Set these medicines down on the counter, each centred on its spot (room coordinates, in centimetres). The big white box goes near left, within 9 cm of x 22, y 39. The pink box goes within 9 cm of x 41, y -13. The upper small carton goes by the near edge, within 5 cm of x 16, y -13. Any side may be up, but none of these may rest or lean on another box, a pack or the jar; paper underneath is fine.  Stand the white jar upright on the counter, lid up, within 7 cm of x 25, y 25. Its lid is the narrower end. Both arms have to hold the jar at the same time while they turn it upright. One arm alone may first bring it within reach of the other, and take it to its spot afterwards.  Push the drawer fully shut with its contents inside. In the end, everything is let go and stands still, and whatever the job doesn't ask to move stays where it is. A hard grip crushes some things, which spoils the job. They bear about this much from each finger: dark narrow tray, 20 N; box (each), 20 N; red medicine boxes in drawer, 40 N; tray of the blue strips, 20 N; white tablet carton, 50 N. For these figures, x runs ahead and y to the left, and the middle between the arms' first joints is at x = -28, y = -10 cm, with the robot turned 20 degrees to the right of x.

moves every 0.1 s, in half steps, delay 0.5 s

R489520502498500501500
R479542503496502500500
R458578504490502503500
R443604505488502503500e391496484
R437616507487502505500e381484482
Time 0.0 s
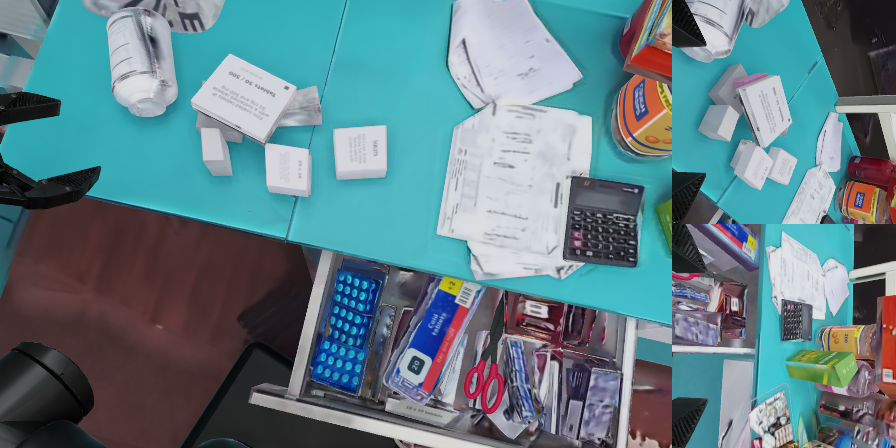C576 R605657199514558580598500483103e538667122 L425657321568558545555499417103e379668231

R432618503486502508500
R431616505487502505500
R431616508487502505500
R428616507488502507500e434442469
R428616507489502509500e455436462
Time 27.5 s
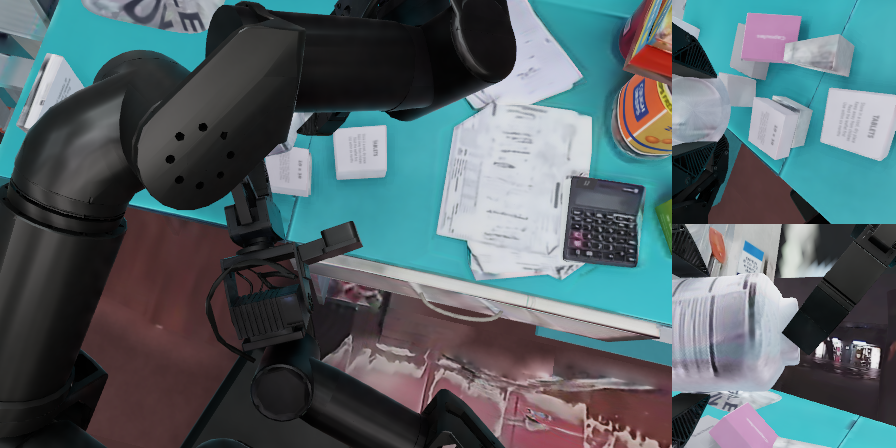C576 R468664328480500598514599503098e538675208 L489663330448585488523501403058e470585292

R496498498
R496500498505498488490 L500492500504500486490
R497500499508498474490 L498482501507498475490
R498496501514496460490 L497466502511496459490
R501494502517494450490 L498456504515496447490
R504494502520494447490 L494450501518494439490e328428519
R504490502522494446490e533478513 L488444500518494432490e289444519
R504486502522494446490e533480509 L486444499521492425490e257460505
R506482503521496448490 L483442498521492421490e238486488
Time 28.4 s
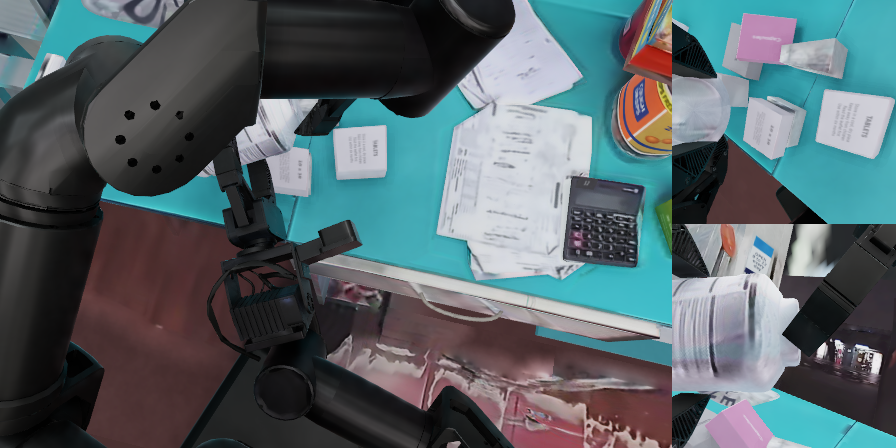C576 R468665327479501598526597505098e541673210 L489662330457590491524501403058e463580293

R506480503521496448490 L477444497522490422490e239526474
R504486502521494448490 L470452497517490434490
R507494505518494448490e534470510 L473468493514494441490
R509496504516496449490e532472507 L472474491514496441490
R512494505516496449490 L473476490514494441490
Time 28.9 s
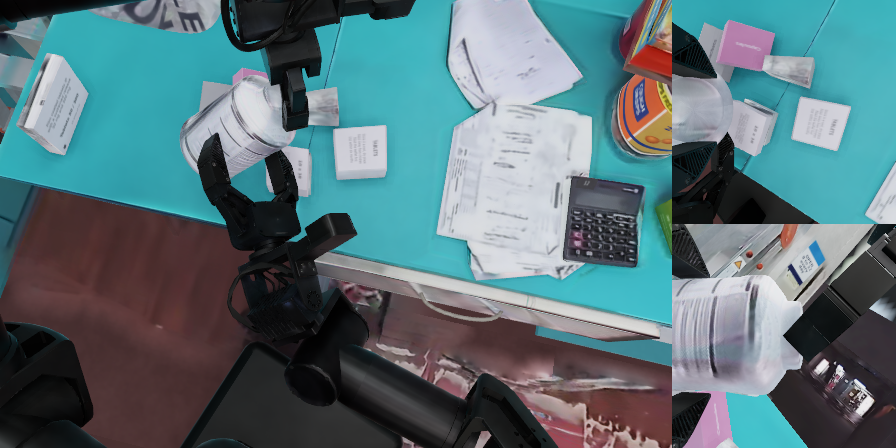C576 R468668327473499596567572519097e550667213 L486655330498600502527503404058e430570294

R512490505516496449490 L472478488514494441490
R512490505515498459490e524470509 L479482491510496450490
R509490504512498470490e516484500 L483488491509496460490
R507492505505500485490 L494492494506498478490
R507492505 L502494496501498490490
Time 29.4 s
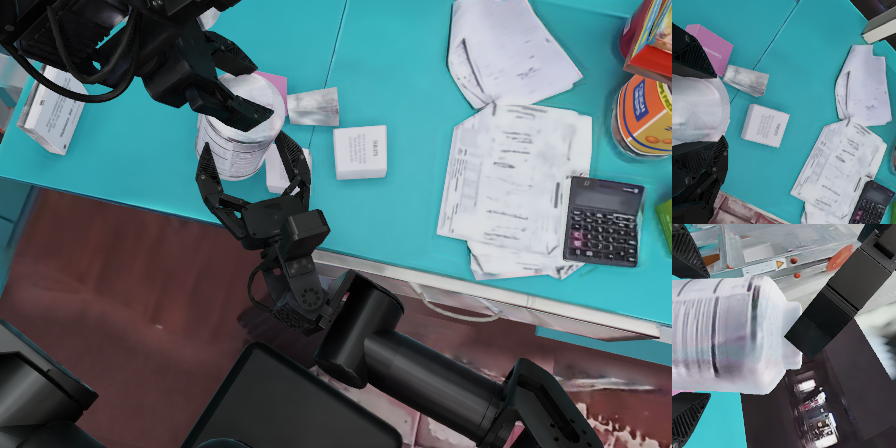C576 R468667327467499594590529532097e558659218 L478647329549585518533501406058e381593287

R506490503 L503494498
R506492503 L503496498
R506494503 L503498498
R506494503 L503498498
R505496504 L503498498
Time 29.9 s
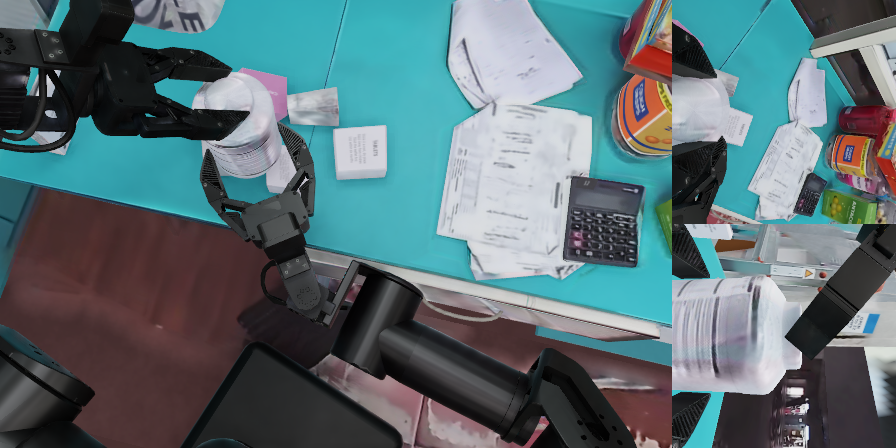C576 R469667328464501593593499536097e562653220 L473645327571565527536499407058e370633276

R504496502
R504498502
hold
hold
R503498501501500502514
